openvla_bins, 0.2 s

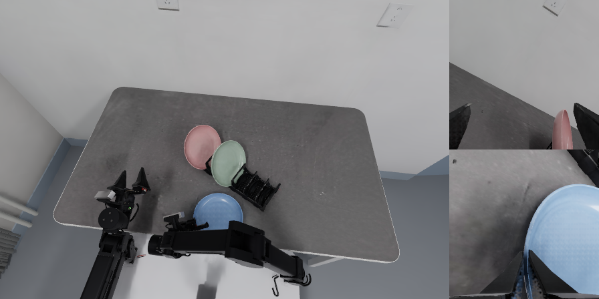R -122 277 926, 18 -22 96, 92 -32 -24, 3. L -326 81 846, 8 -91 40, 86 -14 -49, 88. Camera 978, 2 -52 -85

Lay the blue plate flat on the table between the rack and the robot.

129 131 132 128 128 128 0 128 128 128 128 128 128 255
